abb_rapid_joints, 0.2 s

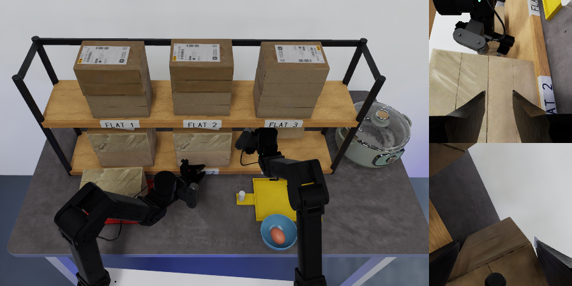R joints 14 124 76 37 3 -62, 599 -174 111, 95 18 -25, 30 -42 86, 88. L joints -37 97 38 49 3 82, 371 13 133, 74 -64 -21, -29 -1 -96, 30. Camera -246 -16 1084, 61 -1 -79, 2 -100 2
T_ROB_R: MoveAbsJ [13.8,123.6,75.6,36.5,2.7,-62.1], vmax, fine, tool0;
T_ROB_R: g_MoveTo 87.7;
T_ROB_L: MoveAbsJ [-36.8,97.0,38.3,49.2,2.6,82.1], vmax, fine, tool0;
T_ROB_L: g_MoveTo 30.0;

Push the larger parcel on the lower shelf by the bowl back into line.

T_ROB_R: MoveAbsJ [14.2,121.7,72.4,35.1,3.7,-62.8], vmax, fine, tool0;
T_ROB_L: g_MoveTo 30.1;
